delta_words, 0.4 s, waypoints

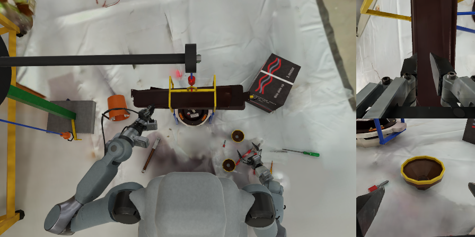R 310 1519 114, -41 38 83, 90 -1 44, 101. L -193 1136 283, 36 54 76, 2 81 -58, 16. Camera 1591, -6 98 19, 100 6 0

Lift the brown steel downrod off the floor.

R right 0 tipaway 0 L left 39 down 4 near 26 cw 2 tipright 1 open 1
